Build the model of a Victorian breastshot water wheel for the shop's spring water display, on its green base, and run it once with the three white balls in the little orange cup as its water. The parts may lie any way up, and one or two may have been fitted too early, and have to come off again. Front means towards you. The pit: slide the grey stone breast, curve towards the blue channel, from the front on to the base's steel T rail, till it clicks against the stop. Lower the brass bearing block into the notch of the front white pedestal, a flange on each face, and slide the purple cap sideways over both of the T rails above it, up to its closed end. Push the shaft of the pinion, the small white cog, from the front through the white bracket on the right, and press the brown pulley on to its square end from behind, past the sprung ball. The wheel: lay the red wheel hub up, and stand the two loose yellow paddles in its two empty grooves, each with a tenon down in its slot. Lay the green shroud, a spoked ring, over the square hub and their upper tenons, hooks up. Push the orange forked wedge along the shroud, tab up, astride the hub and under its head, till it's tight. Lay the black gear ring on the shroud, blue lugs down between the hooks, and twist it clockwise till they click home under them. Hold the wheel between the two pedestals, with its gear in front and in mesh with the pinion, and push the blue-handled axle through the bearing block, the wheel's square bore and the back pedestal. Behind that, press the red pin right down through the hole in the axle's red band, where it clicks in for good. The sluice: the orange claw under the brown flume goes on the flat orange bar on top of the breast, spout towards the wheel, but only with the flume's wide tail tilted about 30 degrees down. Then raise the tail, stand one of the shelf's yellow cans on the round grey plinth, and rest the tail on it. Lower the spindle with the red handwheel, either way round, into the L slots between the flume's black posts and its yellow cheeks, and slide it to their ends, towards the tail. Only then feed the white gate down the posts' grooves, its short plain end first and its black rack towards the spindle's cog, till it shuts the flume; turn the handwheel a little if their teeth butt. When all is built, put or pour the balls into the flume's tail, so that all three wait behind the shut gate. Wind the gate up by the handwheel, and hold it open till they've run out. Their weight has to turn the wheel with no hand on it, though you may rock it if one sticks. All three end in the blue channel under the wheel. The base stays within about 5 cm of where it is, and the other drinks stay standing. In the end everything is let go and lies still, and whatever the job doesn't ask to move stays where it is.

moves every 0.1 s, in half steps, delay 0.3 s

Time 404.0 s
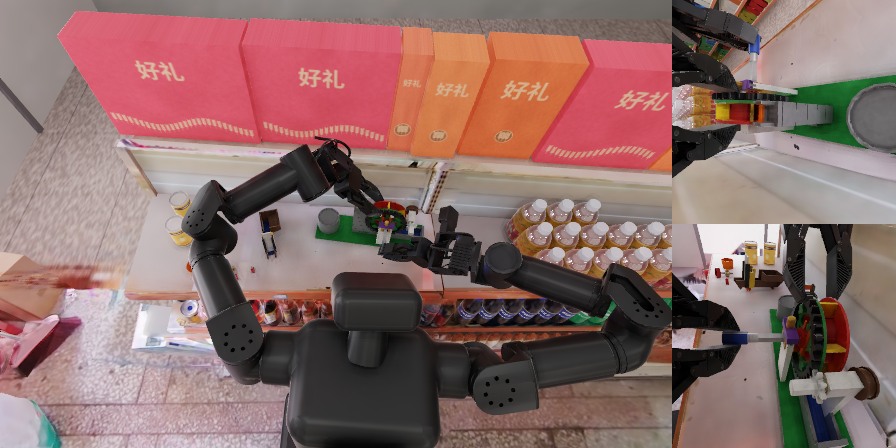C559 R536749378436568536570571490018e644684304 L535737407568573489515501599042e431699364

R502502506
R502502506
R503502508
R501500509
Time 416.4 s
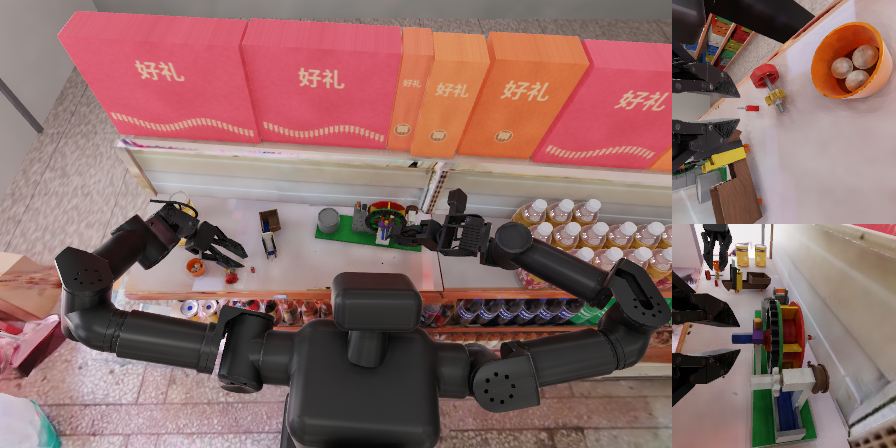C559 R542744388436568536570571490029e643684306 L436761374569571485521500598028e387676310

L510508496
L508508495
L508508497
L508508497
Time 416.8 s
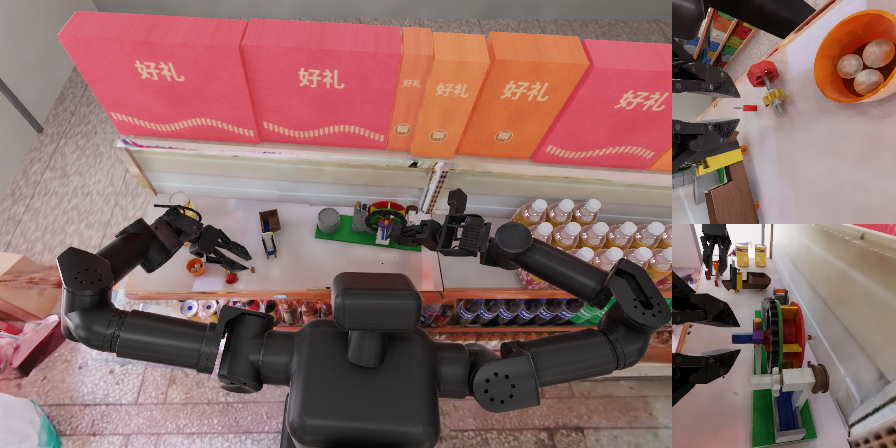C559 R542744388436568536570571490029e643684306 L438763374570570486519500598028e387676310

L509508499
L509506499
L508506497
L508504497
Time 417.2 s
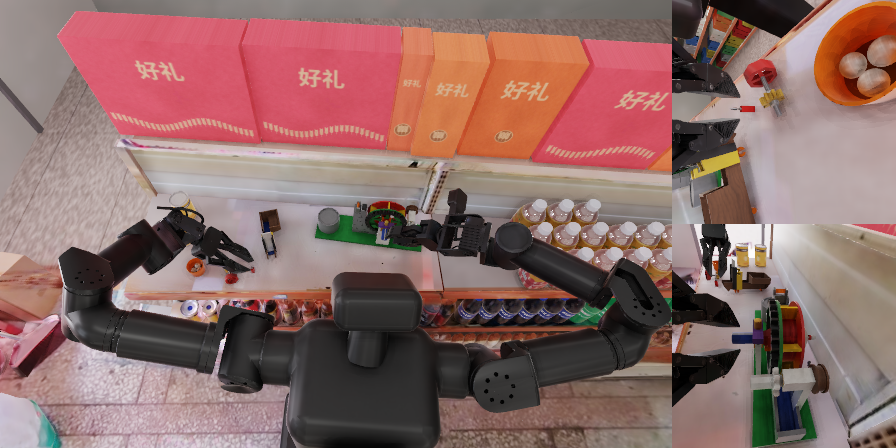C559 R542744388436568536570571490029e643684306 L439765373569571486519500598028e387676310

L508504497
L506504498
L506504498
L506504498
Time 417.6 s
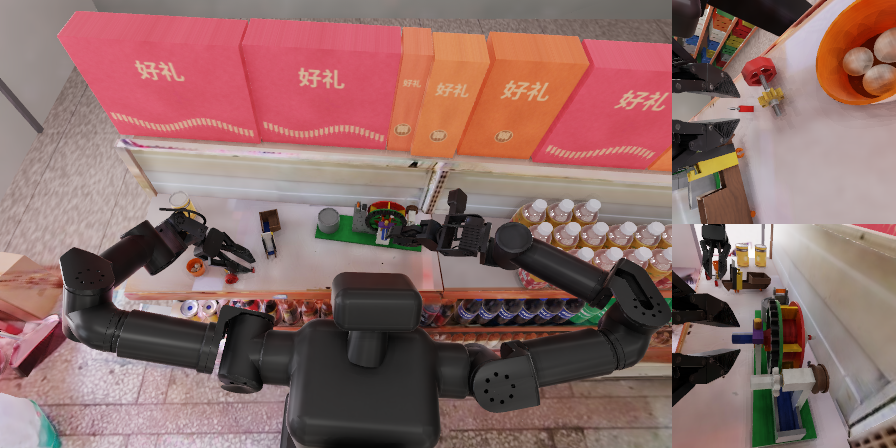C559 R542744388436568536570571490029e643684306 L440766373569571486519500598028e387677310

L506504498
L506504498
L509504499
L509506499
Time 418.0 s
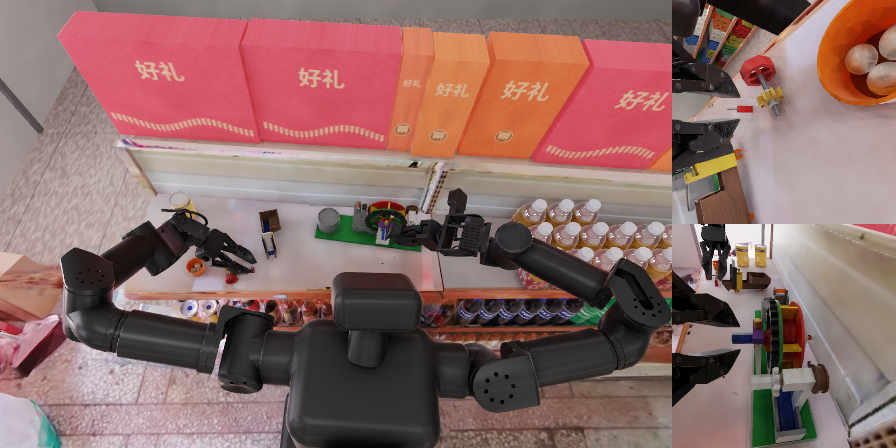C559 R542744388436568536570571490029e643684306 L441766373569571486519500598028e387677310

L506504498
L503502498
L503502498500500500473
L503500498500500500473
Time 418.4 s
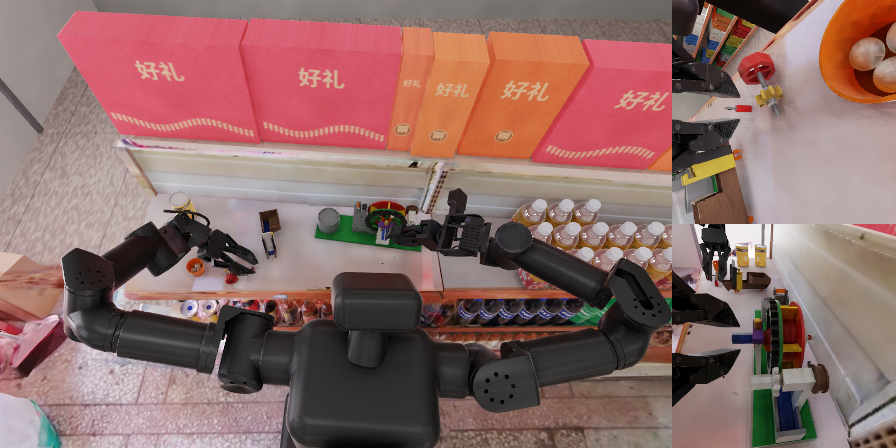C559 R542744388436568536570571490029e643684306 L442767373569571486519500598028e386678310

L502500499500500500482
L500500500500500500492
L500500500500500500492
L500500500500500500492
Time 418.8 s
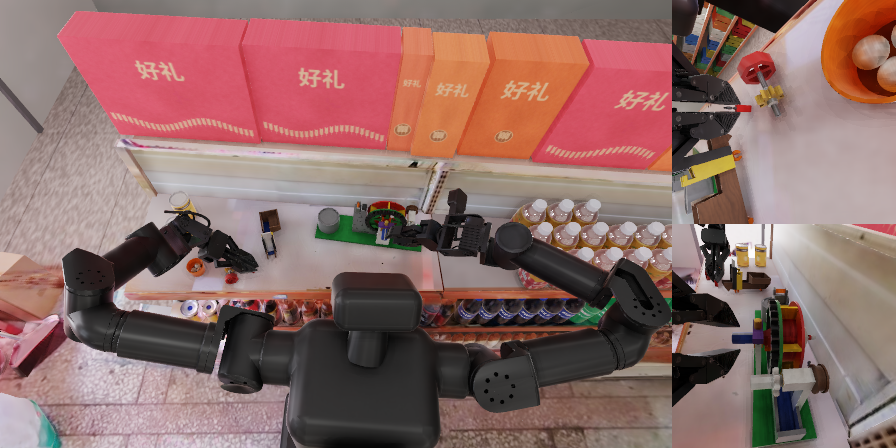C559 R542744388436568536570571490029e643684306 L443768373570571487519500598009e387677310

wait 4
L510466501
L517434501
L538412507
L553414509
L563412510
L563412510
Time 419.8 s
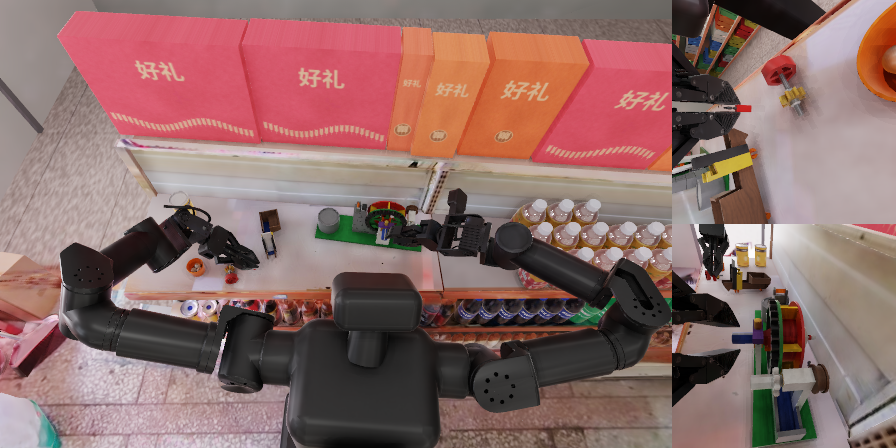C559 R542744388436568536570571490029e643684306 L445760373570570486519500598009e388672310

L538446507
L513480501
L502496499
hold
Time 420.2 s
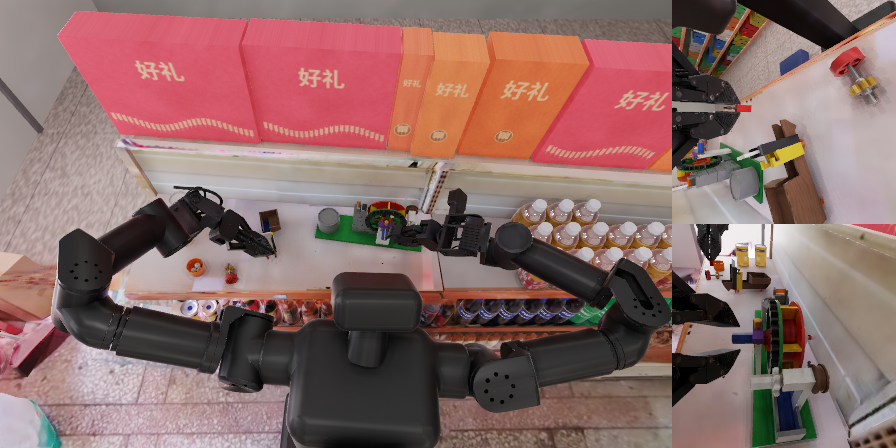C559 R542744388436568536570571490029e643684306 L457744375570571487519500598009e392662309

hold
hold
hold
hold
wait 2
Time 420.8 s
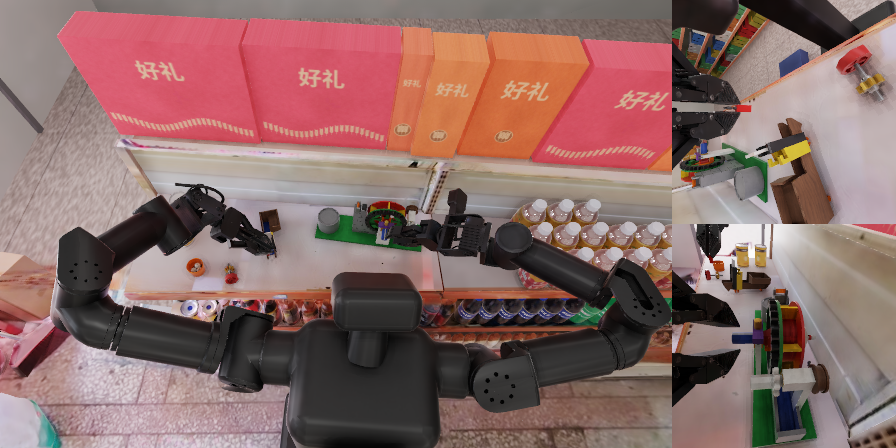C559 R542744388436568536570571490029e643684306 L457742375569571486519500598009e392660309

L507498500501498497492e500500500
L523492509504496491492e497506499
L543480520505490482492e493516500
L564466530508484471492e487526499
L578450538509480461492e485534498
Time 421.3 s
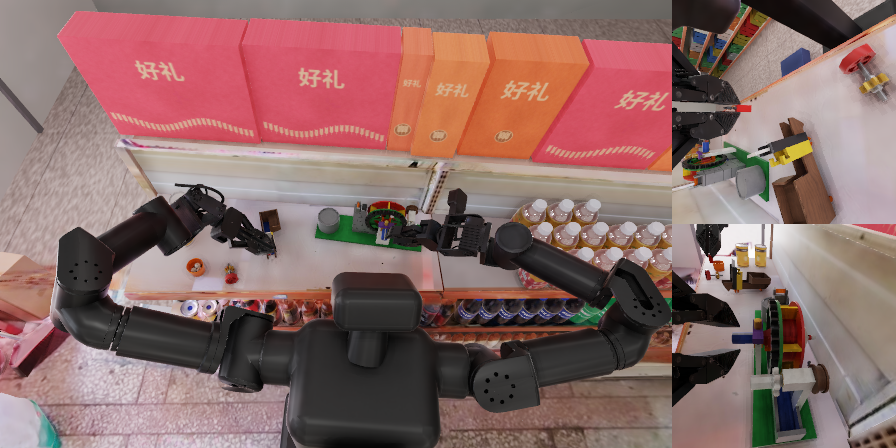C559 R542744388436568536570571490029e643684306 L458742375571570488518499598009e392661308

L586434547509476454492e483542499
L586420554507472448492e481550500
L579402561504466443492e481556500
L564392568499462439492e483562499
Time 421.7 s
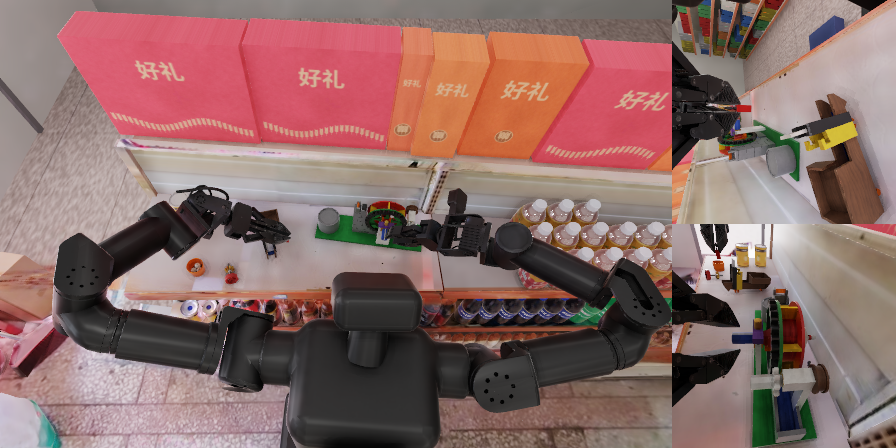C559 R542744388436568536570571490029e643684306 L472733383585552502503491600009e390666308

L548384572495458437492e484568501
L526388576487456435492e487572501
L506396574480456435492e489574502
L487416572474456436492e493576504
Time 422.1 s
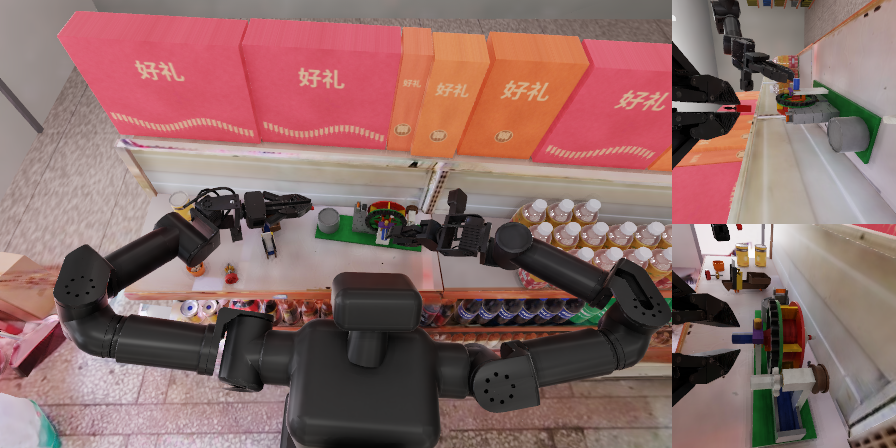C559 R542744388436568536570571490029e643684306 L486712398595513529472494596009e386677308

L476438567466458439492e499578506
L470468561457462440492e503580508
L474488549453468444492e506578510
L483518537449474449492e512578511
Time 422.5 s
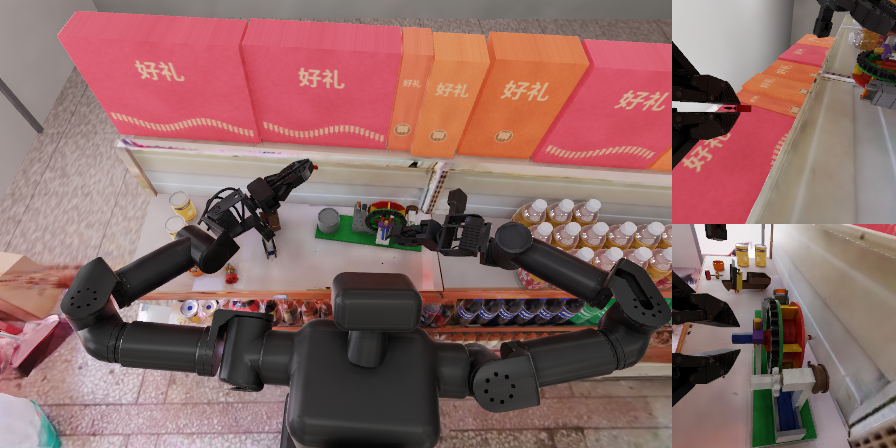C559 R542744388436568536570571490029e643684306 L485693415576480562445530578009e385691309

L493550523442480454492e515576509
L513564506440488457492e519572512
L529562489443494463492e520566513
L542568473445500469492e523562514
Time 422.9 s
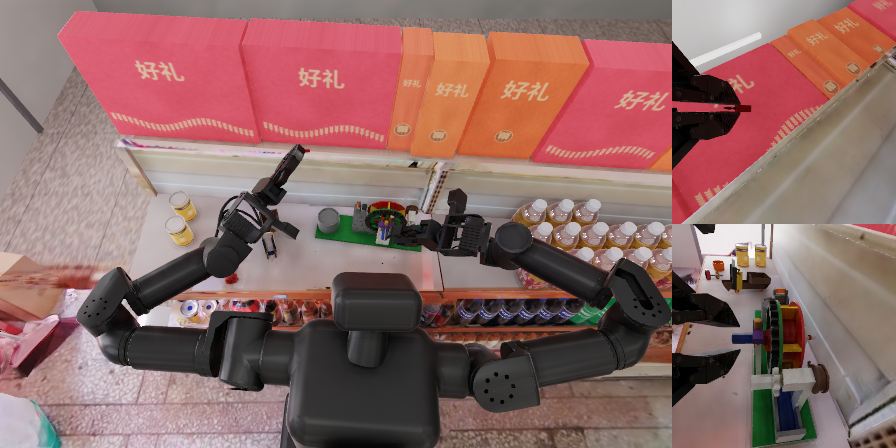C559 R542744388436568536570571490029e643684306 L479695426550484585450575543009e386706310

L552566462449504475492e525556513
L557558455452508480492e525550513
L558548449459512483492e522542512
L552534451465512486492e520536509
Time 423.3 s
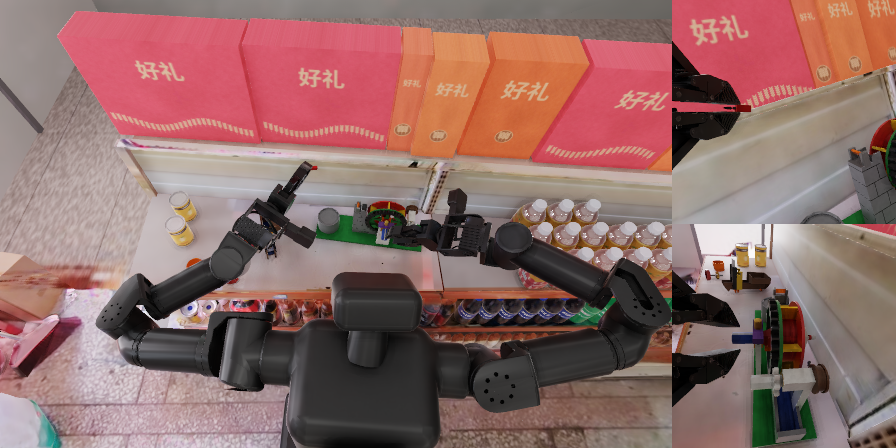C559 R542744388436568536570571490029e643684306 L484712423545512589470595502009e390719313

L542526454472510489492e517528508
L532514465481506493492e513520506
L520508480491504496492e509514504
L511502491e504506500
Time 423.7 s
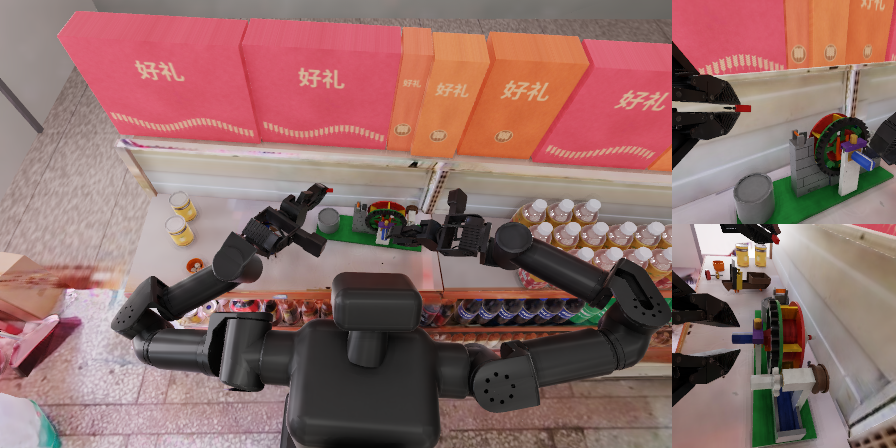C559 R542744388436568536570571490029e643684306 L495723413553533578478594475009e394727315

L503500498
hold
hold
hold
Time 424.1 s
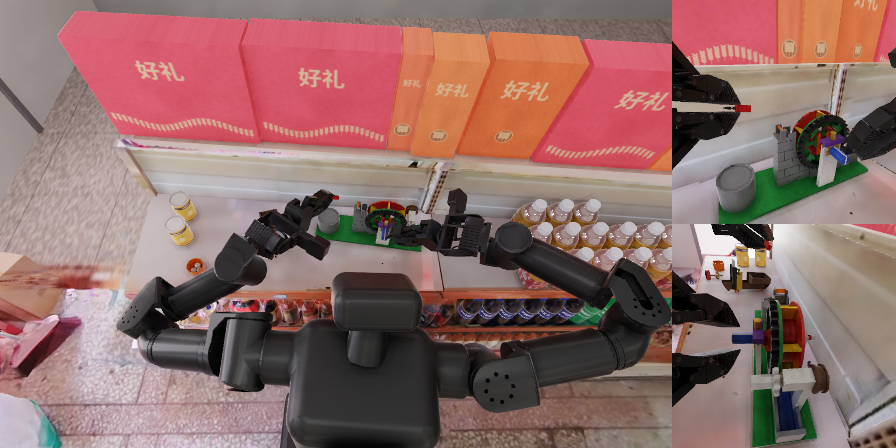C559 R542744388436568536570571490029e643684306 L498724410556536574480593470009e396729316

hold
L497508502493498497492e502504499
L487530506480494494492e508512502
L478554509459490488492e517524504
L478576502441490481492e526534507
L487582487430492475492e532542510
L501578464422496471492e538544511
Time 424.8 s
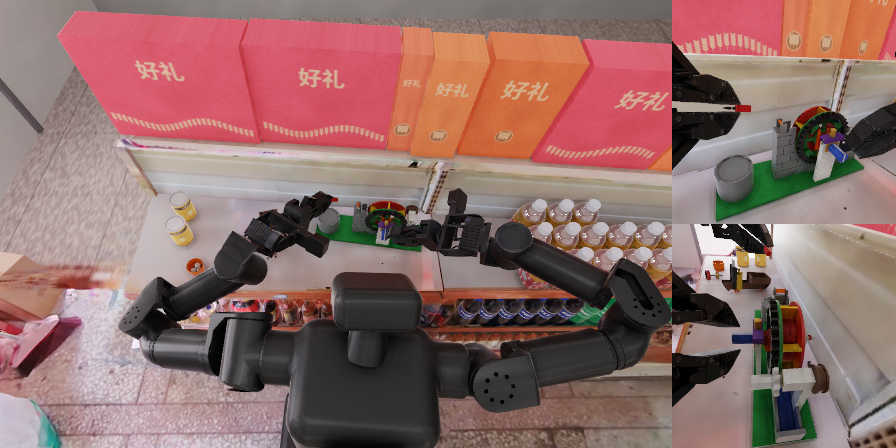C559 R542744388436568536570571490029e643684306 L497729410556544571484589458009e397731316

L518562439418504467492e542544514
L532538423421510465492e544544513
L538510417428514465492e542540511
L535490421439516467492e539532509
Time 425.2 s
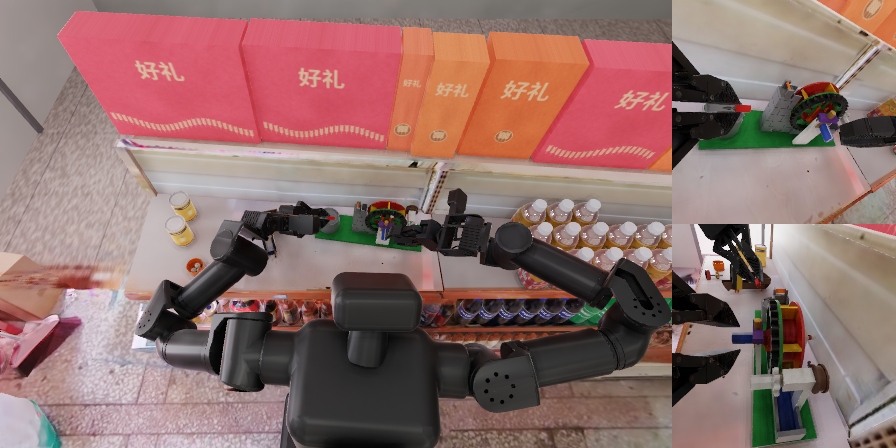C559 R542744388436568536570571490029e643684306 L496747402564565541498554416009e403739318

L525478439454514472492e529524505
L515482464474510481492e518514503
L505492490491502494492e507506500
hold
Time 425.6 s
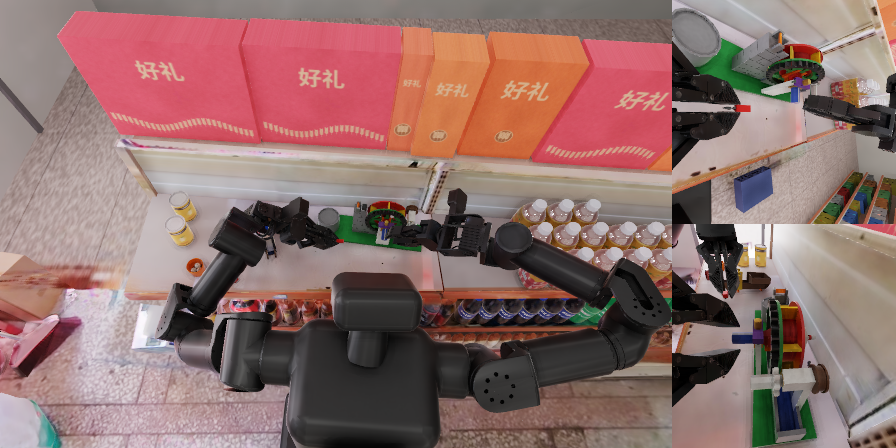C559 R542744388436568536570571490029e643684306 L503750384581558500494507400009e411746320

hold
hold
hold
hold
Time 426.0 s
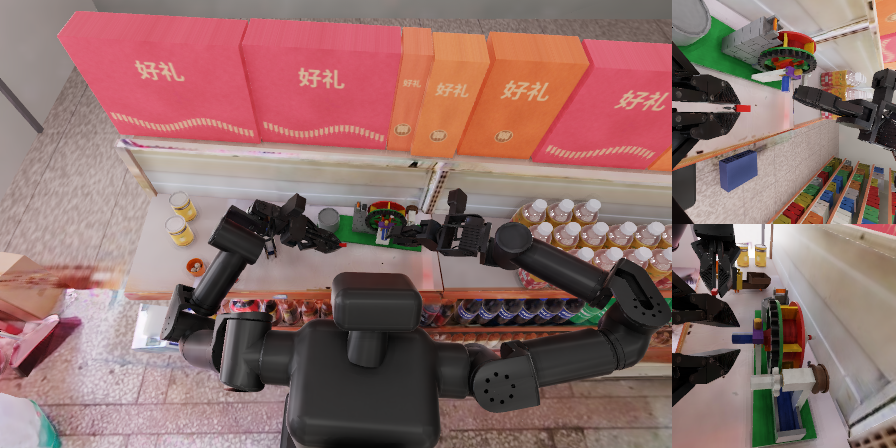C559 R542744388436568536570571490029e643684306 L505748381584553493492500400009e413747321

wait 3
R494496494504496500500e502504496
R481488474515488502500e507518481
R468478449528480503500e513530461
R465472433536476501500e515536445
R466468431537476498500e513534442
R474472441534480498500e509526447
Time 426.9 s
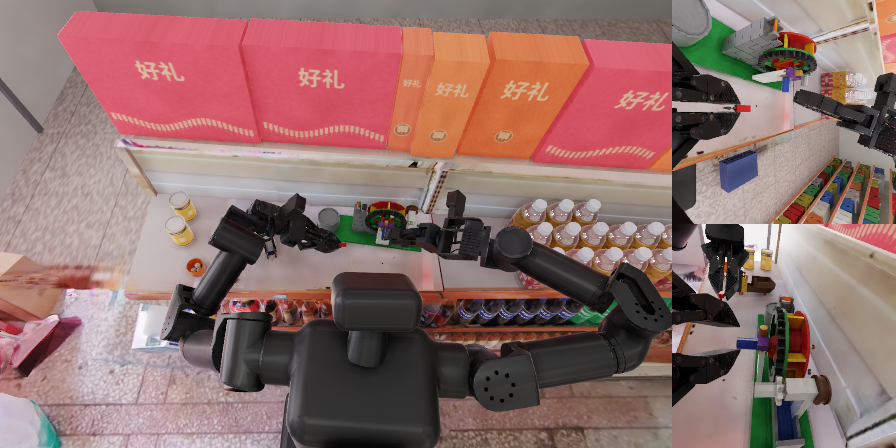C559 R539742385434565538570571500029e644686303 L504748381584554493492500400009e413747321

R486484459522488498500e504514462
R494496480506496498500e502504485
R500498496
hold
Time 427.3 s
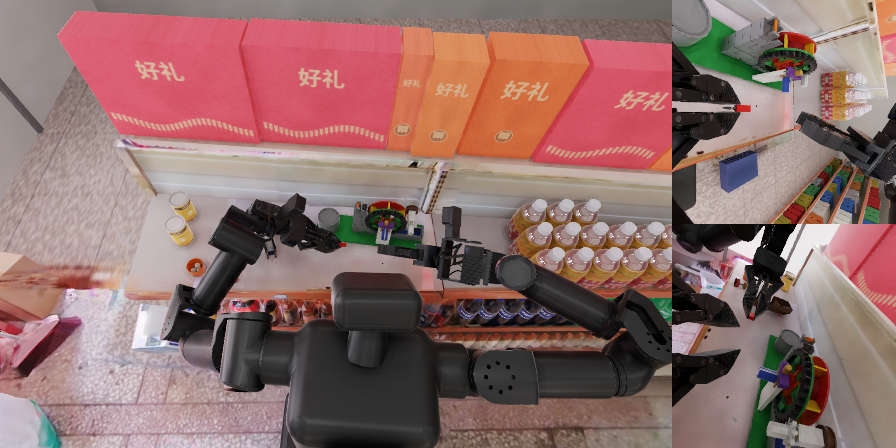C559 R534736373429556543569566529029e646692293 L504748381584554493492500400009e413747321

hold
hold
R498500504503498501500e500500504
R493496519508496502500e498496515
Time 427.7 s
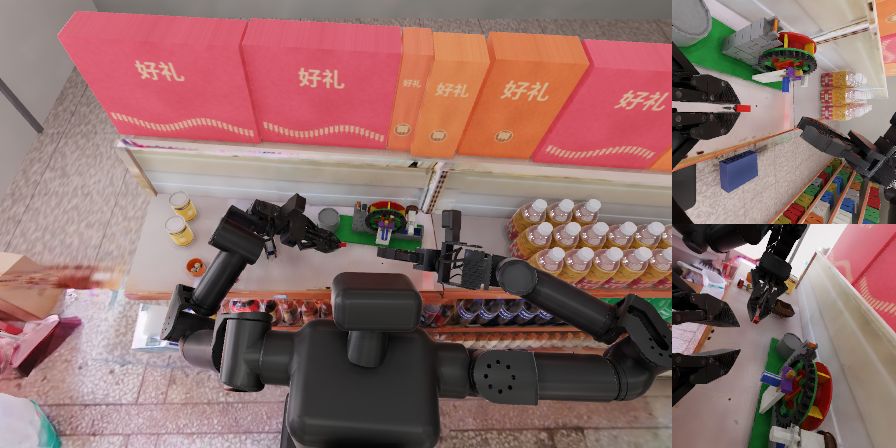C559 R534736371429556543569565531029e646692292 L504748381584554493492500400009e413747321

R486494535517492501500e496492531
R479490549525488498500e493488545
R472486553531482497500e490482556
R464486551536474496500e485478562
R458492543539468494500e481474567
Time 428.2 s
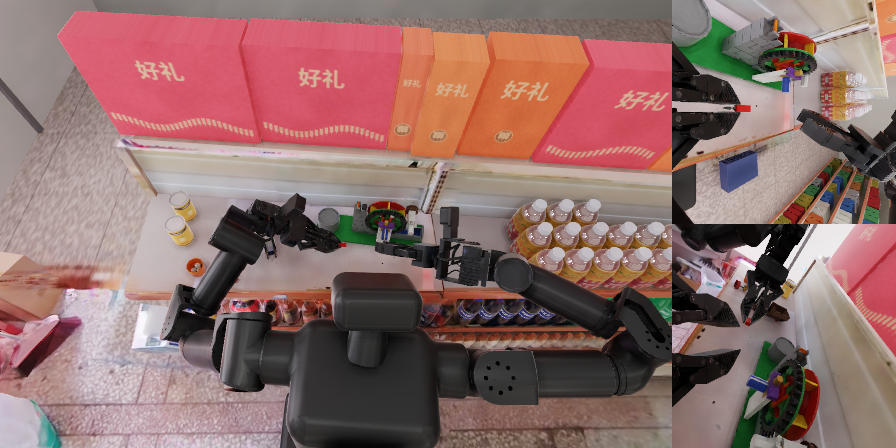C559 R532735376427551545567562540029e646691296 L504748381584554493492500400009e413747321

R454498532540464492500e476470567
R454508517539458487500e472466568
R457516503540454484500e468464562
R465528489536454482500e467464556
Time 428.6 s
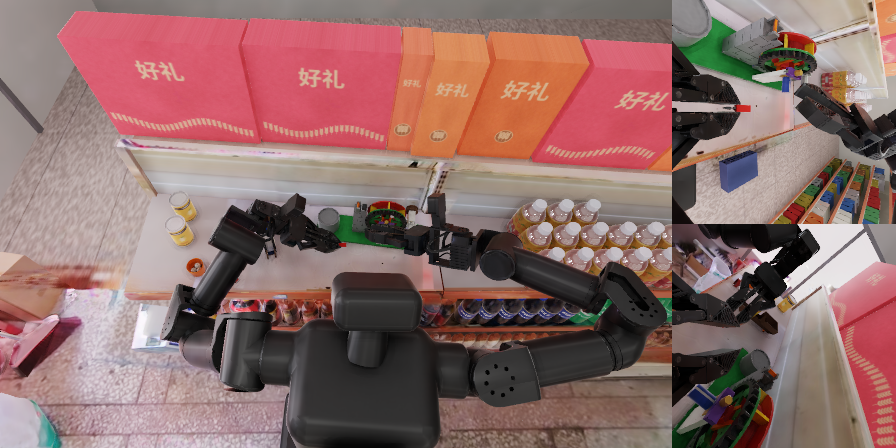C559 R524732386419541542558545568029e642687308 L504748381584554493492500400009e413747321

R474538478529454479500e465466550
R485542476526456477500e468468544
R495540477520462480500e472474534
R500532481514472484500e478480526
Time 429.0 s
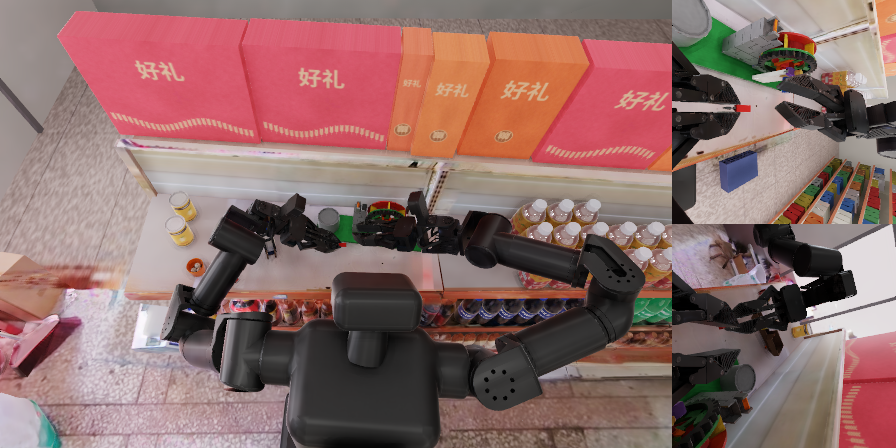C559 R515735385412541524533517593029e636680320 L504748381584554493492500400009e413747321

R502522489508484490500e485488514
R501508497504494495500e494494506
hold
hold
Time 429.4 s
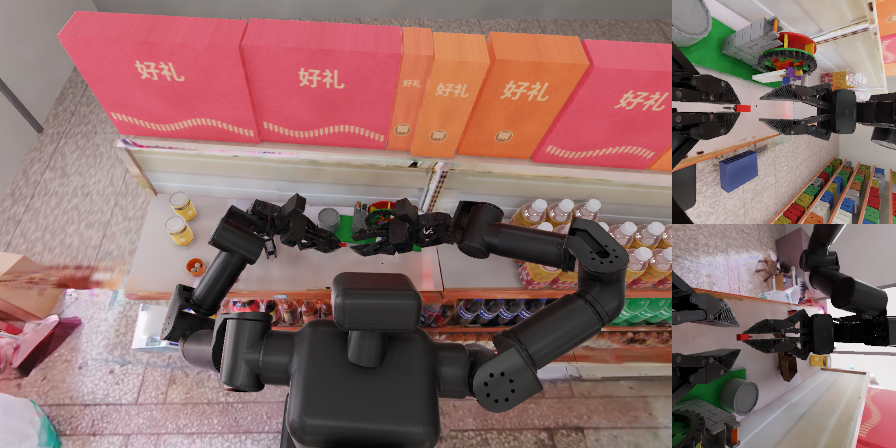C559 R514743380414550508510501600029e631675327 L504748381584554493492500400009e413747321

hold
hold
hold
hold
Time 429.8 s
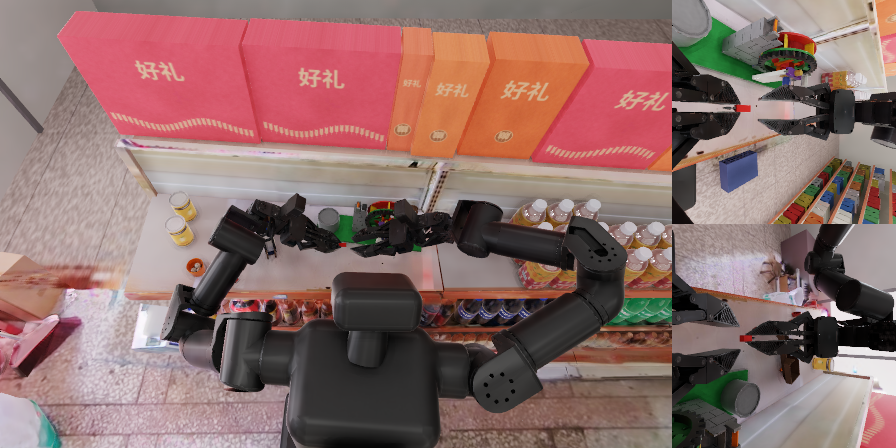C559 R515743380414551507508500600029e631675327 L504748381584554493492500400009e413747321

hold
R496502500500500500493
R491504501500500500493
R491506501499500498495
R493506500
R493506500
R493506500
R493504500
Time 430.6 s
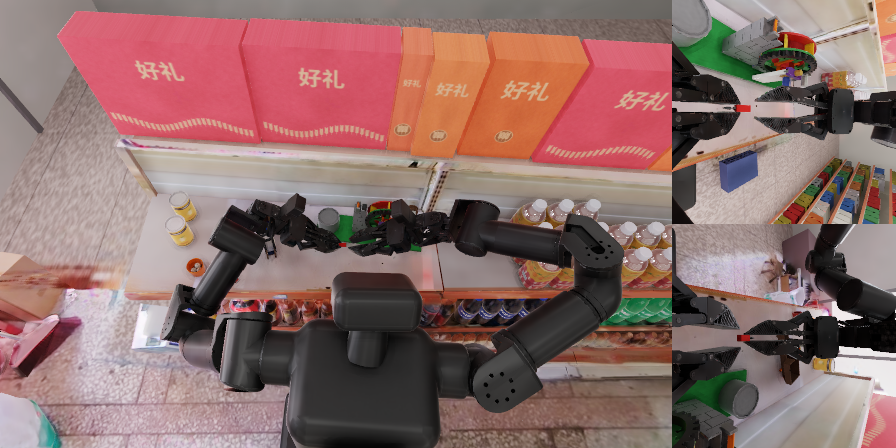C559 R513744380415552507508499600023e630674329 L504748381584554493492500400009e413747321

R493504500
R490504499
R490504499
R493504500497498499500
